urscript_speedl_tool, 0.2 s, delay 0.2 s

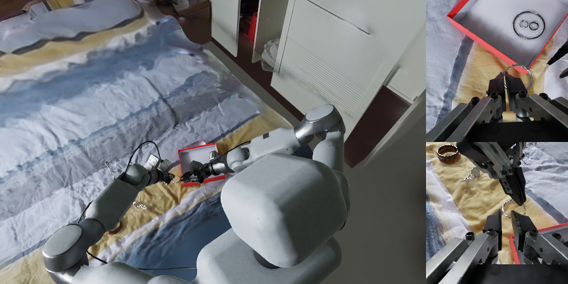R -138 1103 554, -80 60 2, 2 0 100, 16. L -187 1135 583, 32 85 42, 80 -1 -60, 3. Camera 1228, 0 82 57, 100 0 0

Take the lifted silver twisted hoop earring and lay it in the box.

speedl(in_tool([0.000, 0.000, 0.000, 0.00, 0.00, 0.00]), a=5) # right
rq_move(213) # right
speedl(in_tool([0.001, -0.001, -0.001, 0.00, 0.00, 0.00]), a=5) # left
rq_move(255) # left
